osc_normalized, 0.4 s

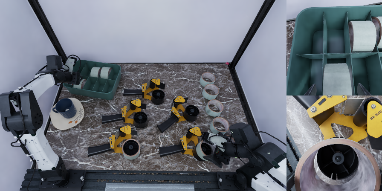R 119 -261 92, 26 55 -79, 88 -48 -4, 87. L 514 422 122, 64 -13 -76, -20 -98 0, 57. Camera -121 12 860, 57 3 -82, 2 -100 -2

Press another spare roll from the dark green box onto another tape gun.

[0.026, 0.049, -0.056, -0.002, -0.004, -0.001, -0.44, -0.002, 0.001, -0.063, 0.000, 0.000, 0.000, -0.19]
